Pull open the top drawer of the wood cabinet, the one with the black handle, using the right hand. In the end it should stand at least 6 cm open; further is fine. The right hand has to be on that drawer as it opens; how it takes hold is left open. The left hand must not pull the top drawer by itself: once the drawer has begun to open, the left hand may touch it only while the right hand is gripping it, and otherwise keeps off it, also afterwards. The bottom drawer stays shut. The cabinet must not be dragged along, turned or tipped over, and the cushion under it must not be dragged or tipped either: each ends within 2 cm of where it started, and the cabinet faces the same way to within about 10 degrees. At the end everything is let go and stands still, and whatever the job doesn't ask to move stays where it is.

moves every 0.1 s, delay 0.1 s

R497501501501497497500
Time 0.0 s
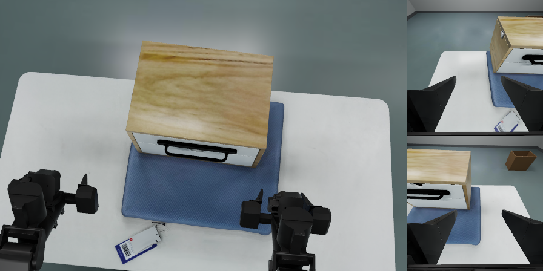C574 R545741291510564576599496490086 L421741298508564577599500490087

R493502502502495495500
R485504503505489488494
R480506504507484483494
R474509505509480477491
R470510505511478474500
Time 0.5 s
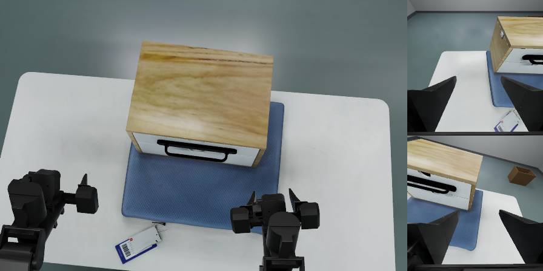C574 R538744292507557582597478507077 L421741298508564577599500490086

R466510504514478472490
R465511504514479471500
R466511504515481470490
R466510505516481470500
R466511506517483470490
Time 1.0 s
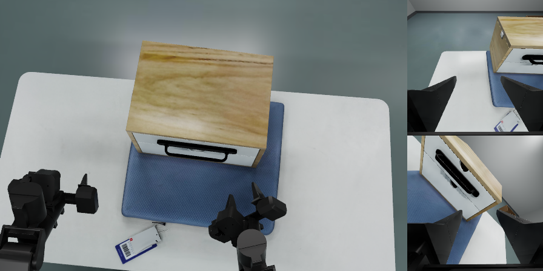C574 R520750293495535593567431529062 L421741298508564577599500490086

R466511507518484470500
R466510508518486470491
R469509509518489471500
R473508510516491475492
R477507511514493479500
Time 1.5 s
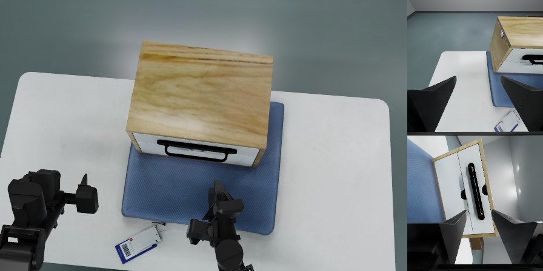C574 R503757297481511598516402514049 L421741298508564577599500490086

R485504509510495486500
R490503506507497491500
R495501503504499496500
hold
hold
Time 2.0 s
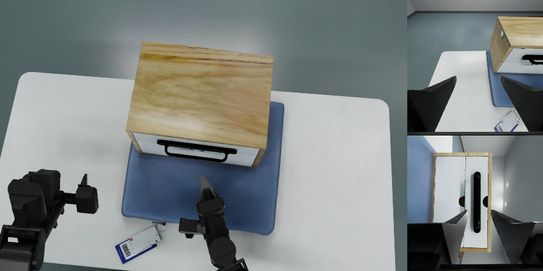C574 R497759300476502597497400501045 L421741298508564577599500490086

hold
hold
R498500507
R495501514
R492500524500500500493
R489500529500500500493
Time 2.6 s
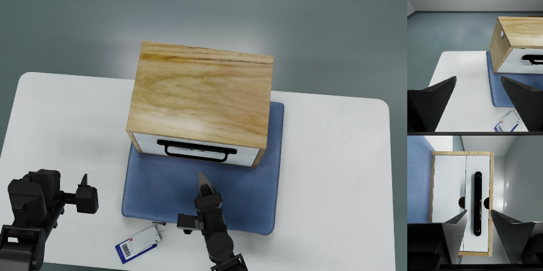C574 R496760304476502597497400501044 L421741298508564577599500490086

R490499529500500500492
R492499526
R495499519
R497500512
R499500505500500500466
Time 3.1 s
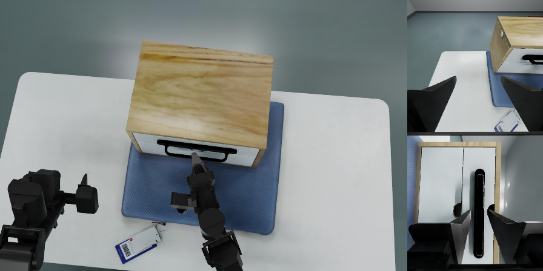C574 R492760316476503597497400502034 L421741298508564577599500490086

R500499502500500501466
R499499501500500500480
R500499501500500500489
R500499500501500500489
R500500500500500500489
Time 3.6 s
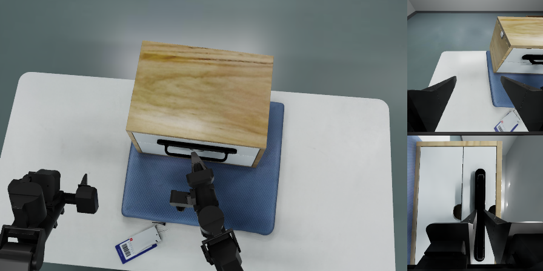C574 R492760316476503597497400502011 L421741298508564577599500490086

hold
hold
hold
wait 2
R499499496
R498500491
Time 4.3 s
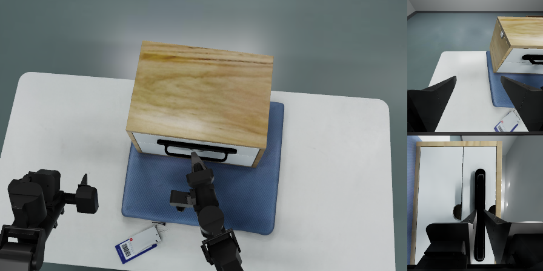C574 R492761316476503597497400502011 L421741298508564577599500490086

R497501482
R497501475
R496501470
R495501468
R495501469
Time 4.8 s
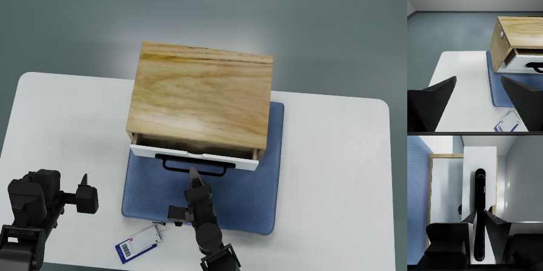C574 R491761306477503597497400502011 L421741298508564577599500490086

R496501471
R497501478
R497501485
R498500493
R499499497
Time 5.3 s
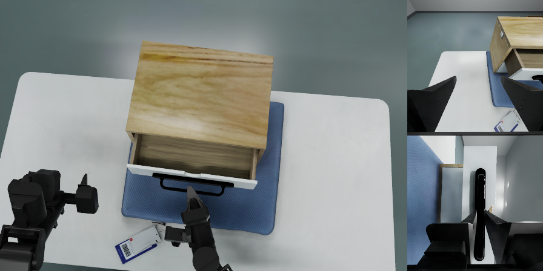C574 R489761295477503597496400502011 L421741298508564577599500490086

hold
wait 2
R499499500501499500519
R499500500501499500519
R500499500500500500518
hold
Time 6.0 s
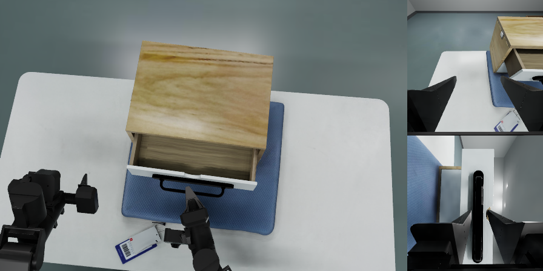C574 R489760294475501597496400501031 L421741298508564577599500490086

hold
hold
hold
R502501494500499501518
R503500487500499501518
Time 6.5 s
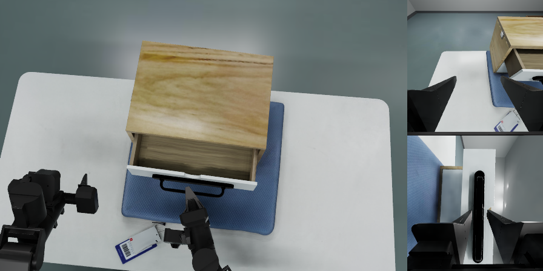C574 R489761294476502597496400501035 L421741298508564577599500490086

R505502477500498500524
R507501472500498499513
R507501476500498499514
R505501481
R503501490
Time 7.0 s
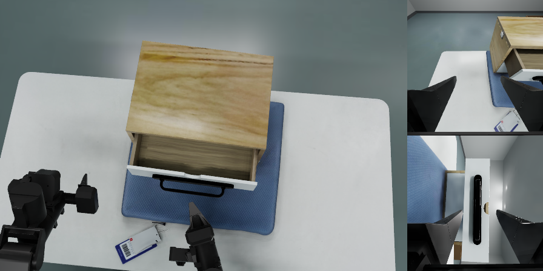C574 R491760283472502596497400501068 L421741298508564577599500490086

R501501496
hold
hold
hold
hold
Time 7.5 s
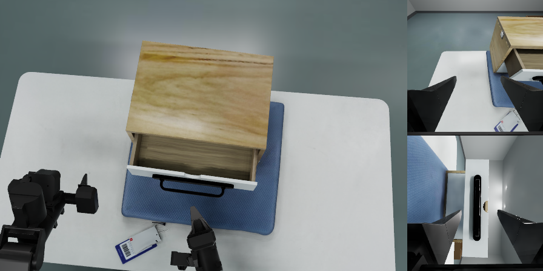C574 R492760281473501596497400500070 L421741298508564577599500490086

hold
hold
hold
hold
hold
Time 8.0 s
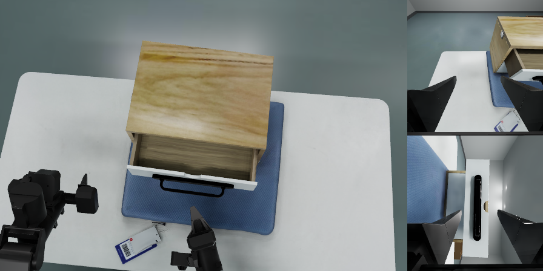C574 R492760281473502596496400501070 L421741298508564577599500490086

hold
hold
hold
hold
hold
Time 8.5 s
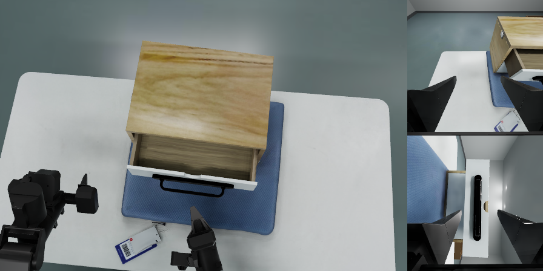C574 R492760281473502596496400501070 L421741298508564577599500490086

done
